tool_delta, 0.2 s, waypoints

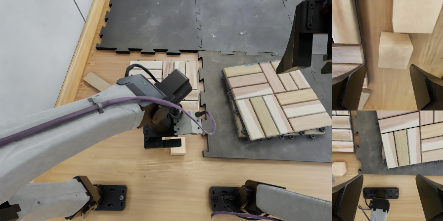R 277 251 205, 0 89 46, 100 0 -1, 87. L -37 488 134, 18 98 0, 2 -1 -100, 72. Camera 560, -1 92 40, 100 1 0

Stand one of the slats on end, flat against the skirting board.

R500500500 L465469473514484459501
